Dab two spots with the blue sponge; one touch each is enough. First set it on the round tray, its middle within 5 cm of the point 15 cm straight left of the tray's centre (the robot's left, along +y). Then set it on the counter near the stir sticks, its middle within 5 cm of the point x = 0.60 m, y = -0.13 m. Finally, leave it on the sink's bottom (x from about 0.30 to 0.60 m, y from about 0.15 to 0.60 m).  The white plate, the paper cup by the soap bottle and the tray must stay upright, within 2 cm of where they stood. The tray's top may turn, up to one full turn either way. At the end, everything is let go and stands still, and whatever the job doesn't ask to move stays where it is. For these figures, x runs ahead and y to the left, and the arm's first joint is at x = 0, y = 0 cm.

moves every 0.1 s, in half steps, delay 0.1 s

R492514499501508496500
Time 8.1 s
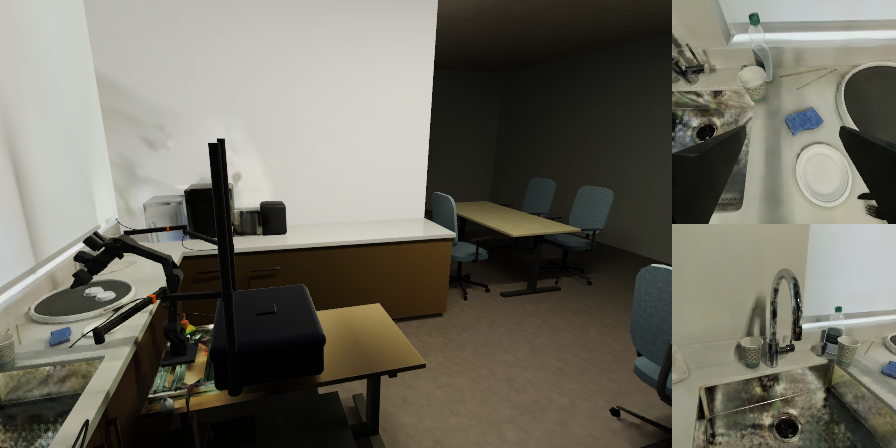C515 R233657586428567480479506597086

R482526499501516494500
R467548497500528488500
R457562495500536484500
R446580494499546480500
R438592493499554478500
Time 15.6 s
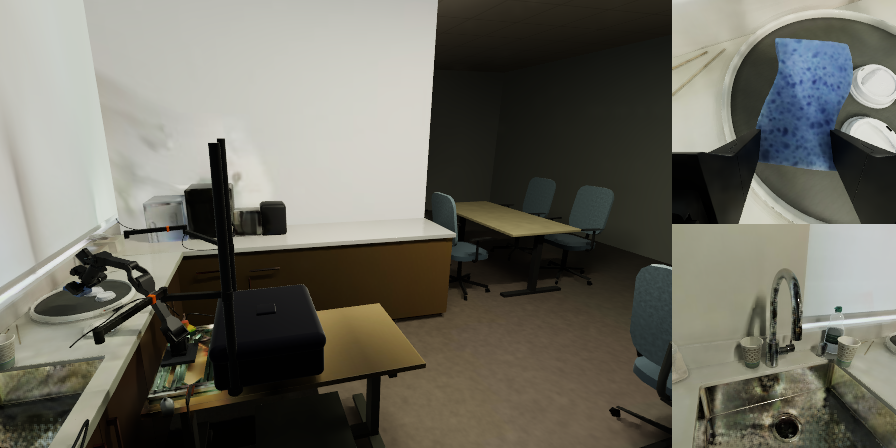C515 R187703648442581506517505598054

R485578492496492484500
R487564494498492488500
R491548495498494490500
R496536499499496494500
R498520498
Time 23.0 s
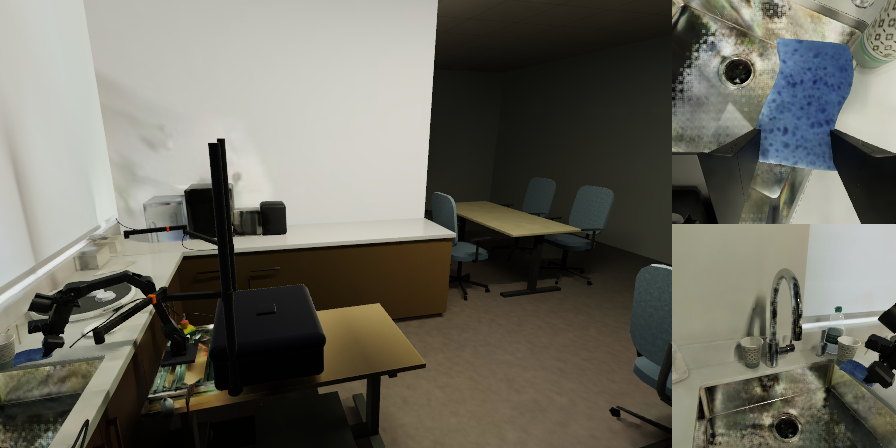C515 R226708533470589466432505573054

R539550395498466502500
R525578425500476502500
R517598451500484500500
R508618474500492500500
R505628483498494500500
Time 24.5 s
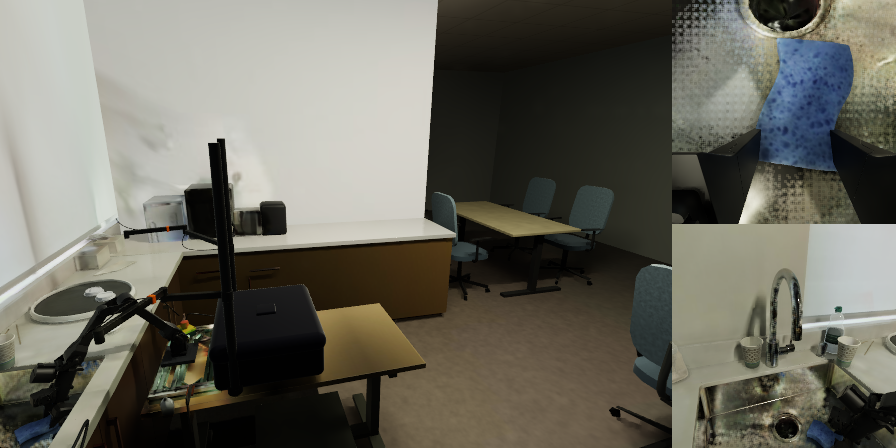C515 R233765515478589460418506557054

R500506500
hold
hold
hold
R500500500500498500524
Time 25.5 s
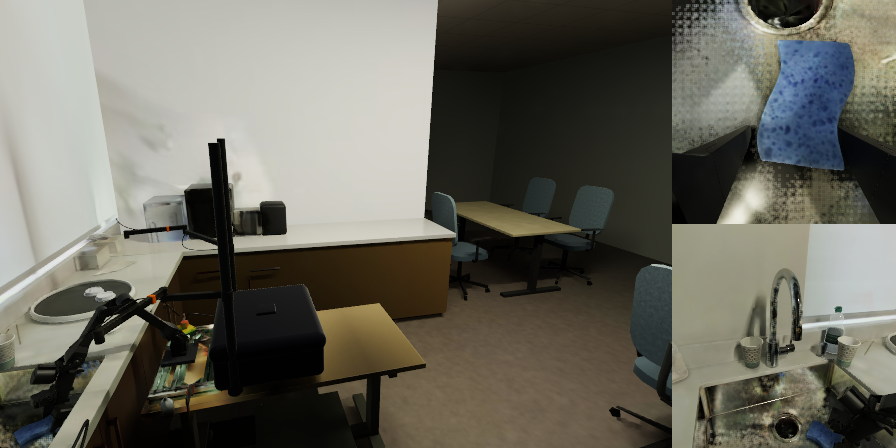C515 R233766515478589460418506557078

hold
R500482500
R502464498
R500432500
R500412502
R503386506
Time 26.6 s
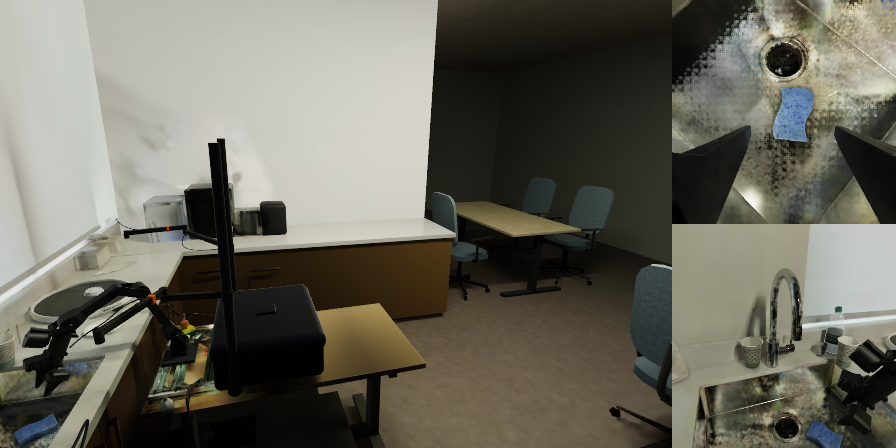C515 R234724516478589460418506557078

R505434509
R505450507
R505474503
R502490502
hold
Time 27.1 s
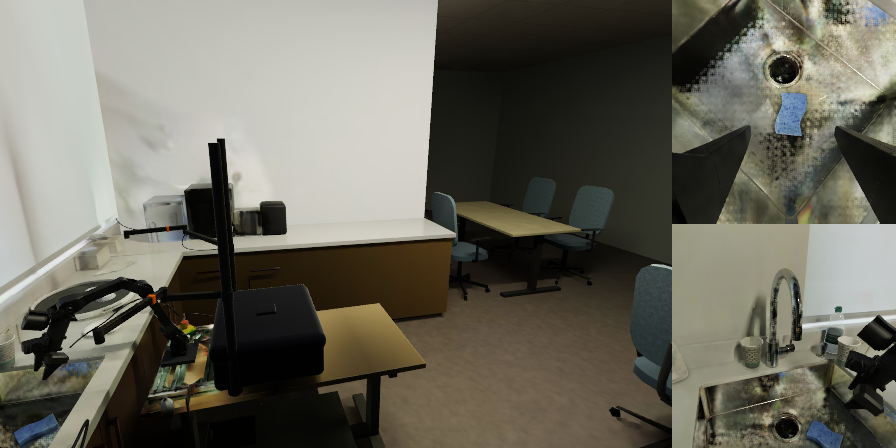C515 R235714518478589460418506558078

hold
hold
hold
hold
hold
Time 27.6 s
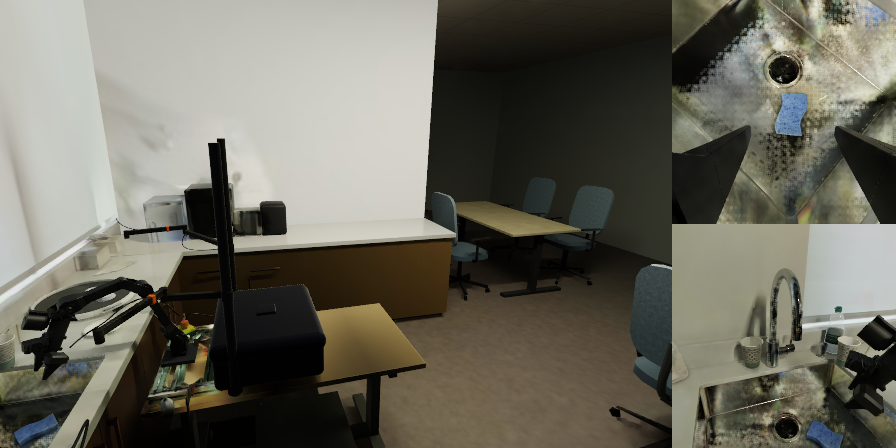C515 R235714518478589460418506557078

hold
hold
hold
hold
hold
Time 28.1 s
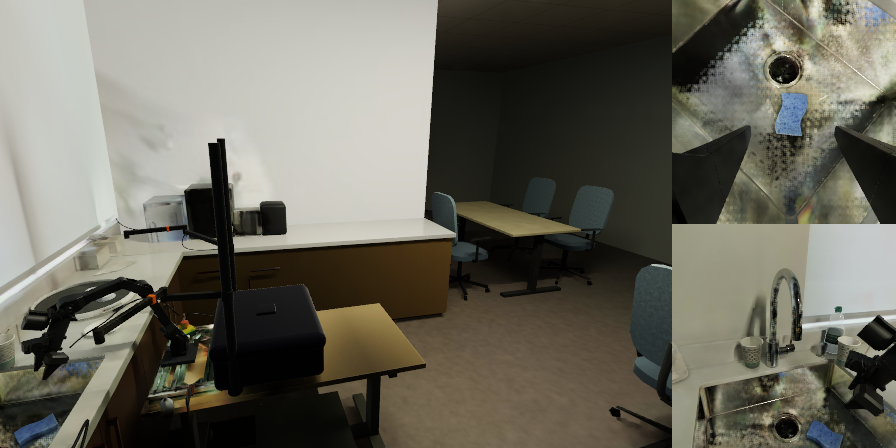C515 R235714518478589460418506557078

hold
hold
hold
hold
hold
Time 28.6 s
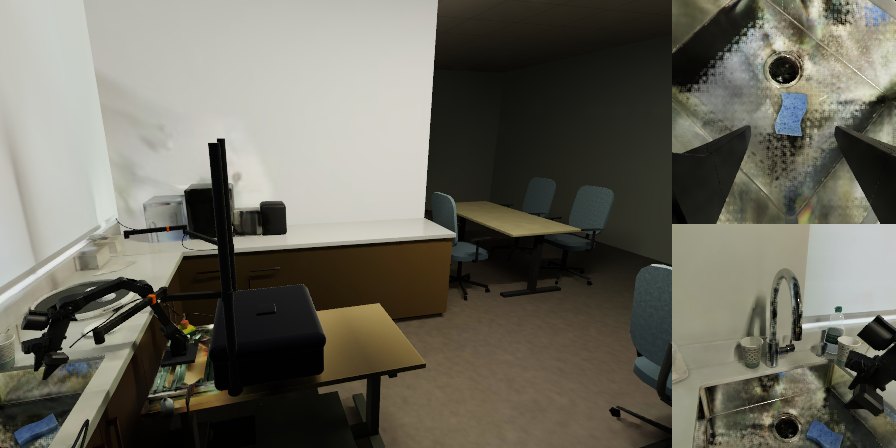C515 R235714518478589460418506557078

done
